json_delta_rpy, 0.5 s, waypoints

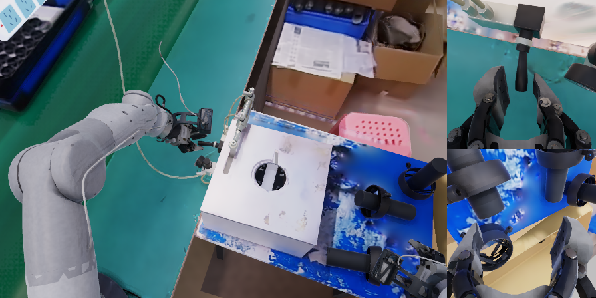R 379 -328 140, 58 12 -81, 82 -16 56, 86. L 564 268 99, 28 -58 -77, -95 -26 -16, 30. Camera 116 56 911, 48 15 -87, 30 -95 0

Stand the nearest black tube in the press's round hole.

{"right": {"position": {"x": -18.4, "y": -5.8, "z": -51.6}, "rotation": {"roll": -14.9, "pitch": 5.4, "yaw": 8.0}, "grip": 0.67}, "left": {"position": {"x": -0.1, "y": 0.2, "z": -0.2}, "rotation": {"roll": 0.1, "pitch": 0.0, "yaw": 0.0}}}
